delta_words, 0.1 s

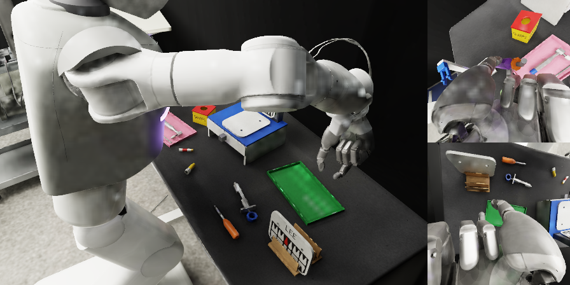R 296 616 629, -49 76 -43, -87 -45 22, 31, tips -50 -74 197, -48 -114 197, -30 -74 98, -9 -79 96, 11 -86 85. L -211 716 1198, 88 46 7, -35 75 -56, 21, tips -48 80 195, -49 112 197, -25 80 101, -5 81 94, 14 86 83. Camera 819, 0 63 77, 100 0 0

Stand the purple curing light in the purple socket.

R right 0 tipaway 0 open 1 L left 10 up 5 away 13 tipnear 15 ccw 17 tipright 1 close 21i500500500
